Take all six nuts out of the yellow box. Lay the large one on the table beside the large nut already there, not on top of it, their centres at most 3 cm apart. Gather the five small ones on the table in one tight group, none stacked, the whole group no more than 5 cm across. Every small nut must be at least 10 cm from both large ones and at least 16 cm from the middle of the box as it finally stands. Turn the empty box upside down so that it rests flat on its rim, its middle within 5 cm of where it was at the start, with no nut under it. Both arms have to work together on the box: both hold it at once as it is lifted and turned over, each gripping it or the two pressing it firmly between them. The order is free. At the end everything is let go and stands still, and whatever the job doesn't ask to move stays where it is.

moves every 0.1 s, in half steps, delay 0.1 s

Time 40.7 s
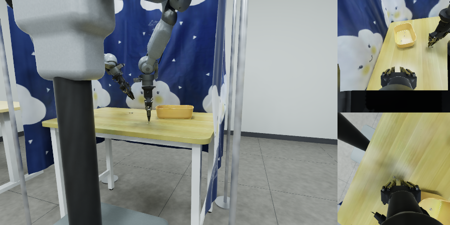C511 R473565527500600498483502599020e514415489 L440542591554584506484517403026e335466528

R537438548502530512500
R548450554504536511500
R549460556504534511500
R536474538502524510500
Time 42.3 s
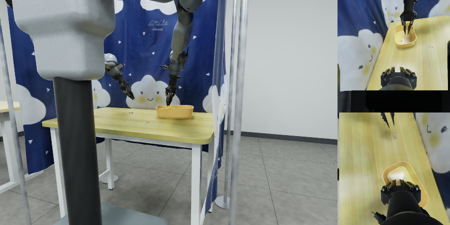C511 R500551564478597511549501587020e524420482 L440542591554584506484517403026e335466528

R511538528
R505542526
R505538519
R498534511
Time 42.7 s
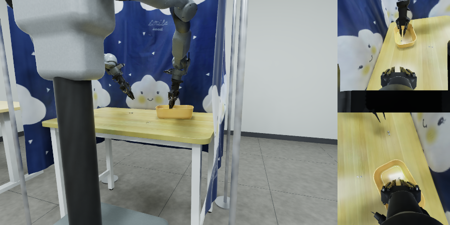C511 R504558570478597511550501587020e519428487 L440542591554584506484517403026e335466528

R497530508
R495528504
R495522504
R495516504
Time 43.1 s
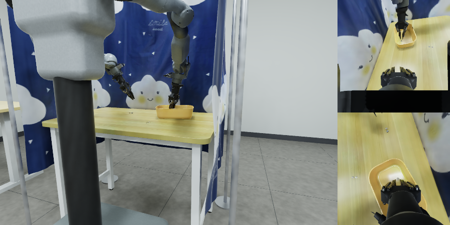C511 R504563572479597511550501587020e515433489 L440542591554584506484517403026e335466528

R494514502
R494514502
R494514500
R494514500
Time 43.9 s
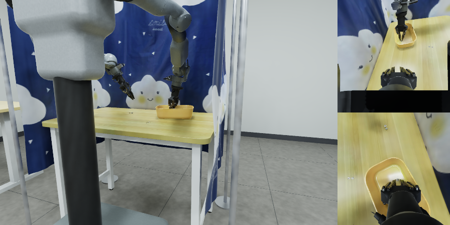C511 R504568573479597511550501587020e513437490 L440542591554584506484517403026e335466528

R496502500
R495502498
R497502497
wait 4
R499502498501500502480
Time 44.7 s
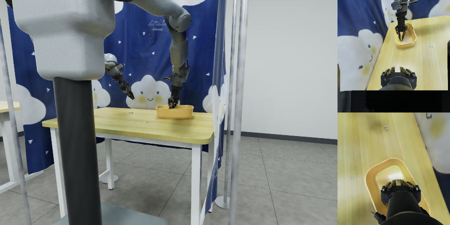C511 R503568573478597511550501587020e513438490 L440542591554584506484517403026e335466528

R499502498501500502480
R504500499500502500488
R504498500500500500491
R503498501500500500491
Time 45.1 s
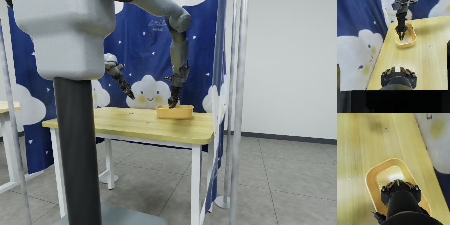C511 R503568573477597511550502587010e513438490 L440542591554584506484517403026e335466528

R503500501500500500491
R504474499
R506448493501500497494
R499422479500492496494
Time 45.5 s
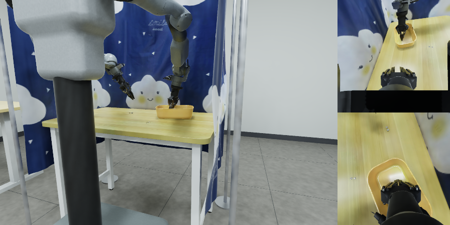C511 R503564571478597511550502587007e515433488 L440542591554584506484517403026e335466528

R490410463500482494494
R480428454500476494494
R476450447501476491494
R472466444499476492494
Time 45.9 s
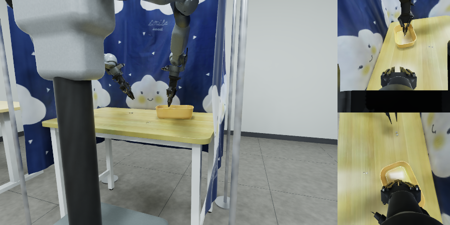C511 R500552564481598508538500592007e520420485 L440542591554584506484517403026e335466528

R467478442497476493494
R467488442499476492494
R464494439500478494494
R465500441497478493494
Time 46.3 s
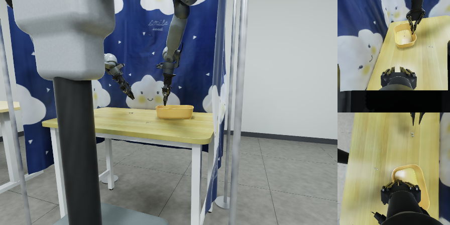C511 R494549551486599504522499598007e522411482 L440542591554584506484517403026e335466528

R465506441497476493494e485470506
R461510442499476492494
R463516441499476492494
R461520442497476493494
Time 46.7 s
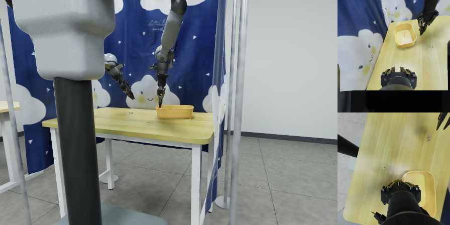C511 R487551540491600501506499600007e520406482 L440542591554584506484517403026e335466528

R468520448497478493494
R467524453497478493494
R466530451499478492494
R473522463498484494494
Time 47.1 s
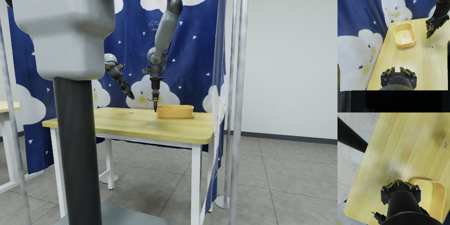C511 R481556530497600500490500600007e517406485 L440542591554584506484517403026e335466528

R476522464497490497494
R481524473499494498494
R482524468
R487522477
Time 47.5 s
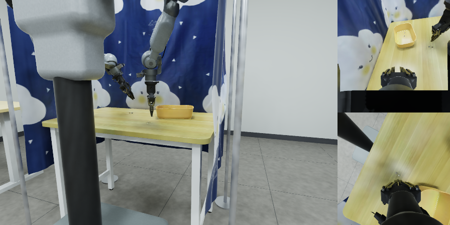C511 R476560523499600499484501599007e515408487 L440542591554584506484517403026e335466528

R490520485
R491520486
R492514490
R495512493
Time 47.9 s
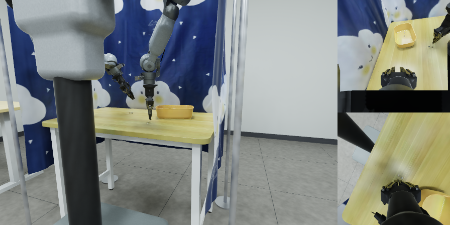C511 R474564520499600498484501599007e515411488 L440542591554584506484517403026e335466528

R497512497
R497512497
R500512500
R500512500
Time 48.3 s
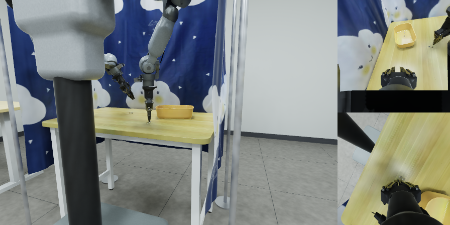C511 R473567519499600498483502599007e514413489 L440542591554584506484517403026e335466528

R501508502
hold
hold
hold
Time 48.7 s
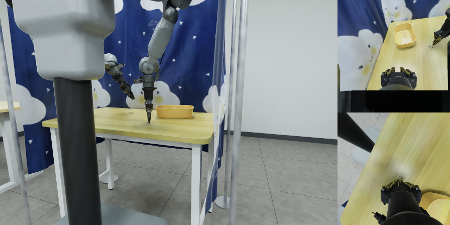C511 R473568519499600498483502599007e514414489 L440542591554584506484517403026e335466528

hold
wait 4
R500498500500500500515
R500498500500500500515
R507474506500500500512
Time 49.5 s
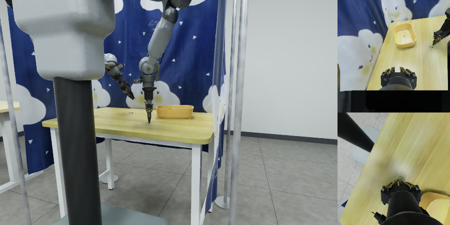C511 R473568519499600498483502599013e514413489 L440542591554584506484517403026e335466528

R511452513
R528436534
R542432548
R553444561
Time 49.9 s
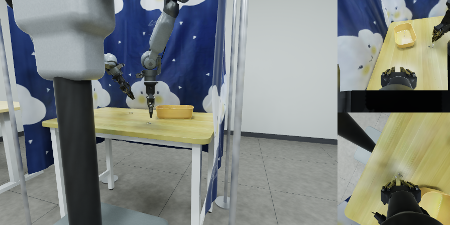C511 R477559523499600497483503598020e515407487 L440542591554584506484517403026e335466528

R552460559
R550468552
R550474552
R551480556
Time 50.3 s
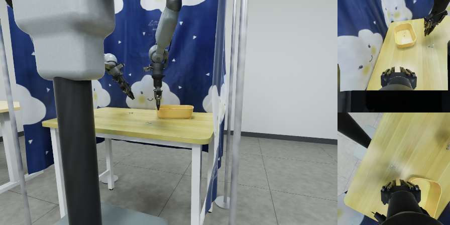C511 R487551534499600498483502598020e516402485 L440542591554584506484517403026e335466528

R552484553
R552490553
R552498553
R550500552
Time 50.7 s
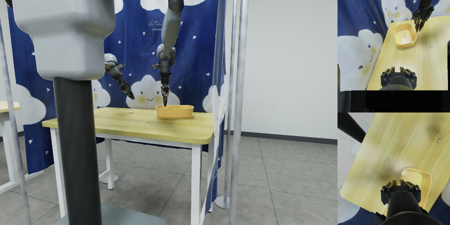C511 R497548545499600498483502599020e516403485 L440542591554584506484517403026e335466528

R549510550
R549518550
R540520538
R534530534
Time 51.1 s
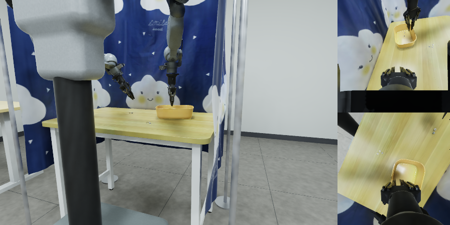C511 R507550555499600499483501599020e514409488 L440542591554584506484517403026e335466528

R534540534
R523532521
R514532514
R509536514
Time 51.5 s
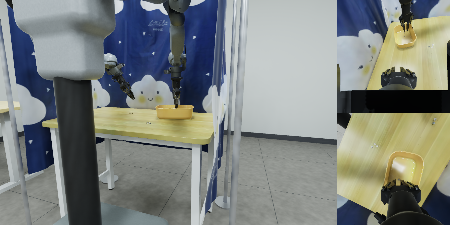C511 R513556561500600499484501599020e512418491 L440542591554584506484517403026e335466528

R507534508
R503530503e502536499
R501526504e504534499
R500524500
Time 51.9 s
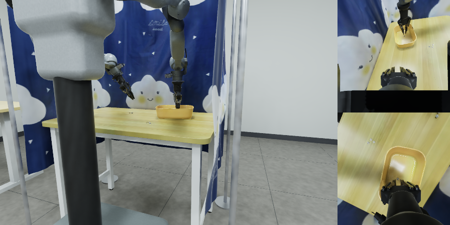C511 R515562563500600499483501599020e511425492 L440542591554584506484517403026e335466528

R501518497
R500514500
R498514501
R496514500
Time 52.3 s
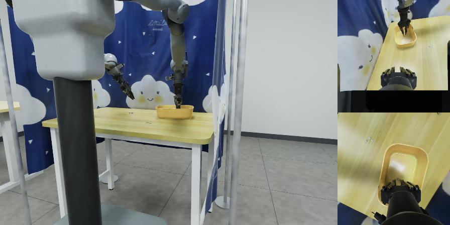C511 R516565563500600498484502599020e511429492 L440542591554584506484517403026e335466528

R496514500
R496514501
R496508501e507514495
R496502500e509508495
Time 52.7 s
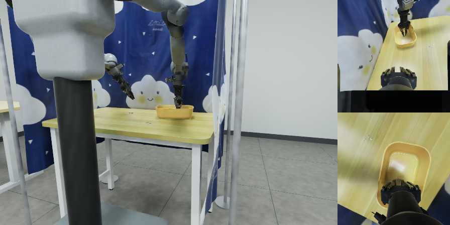C511 R516568563500600498483502599020e510431492 L440542591554584506484517403026e335466528

R497502497
R500502496
hold
hold
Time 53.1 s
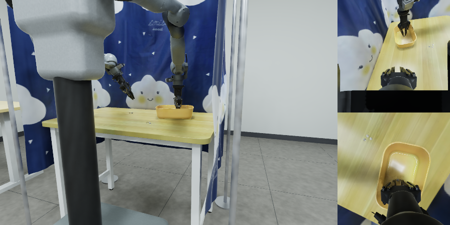C511 R516568563500600499483501599020e511432492 L440542591554584506484517403026e335466528

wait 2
R499502498500500500480
R499502498500500500480
R500500500500500500489
R500500500500500500491
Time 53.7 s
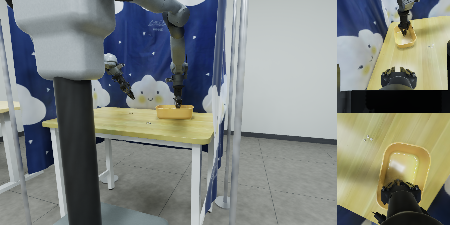C511 R516568563499600498483502599010e511431492 L440542591554584506484517403026e335466528

R500500500500500500491
R500500500500500500491
R497472499
R495446498
R485418489
R472404476
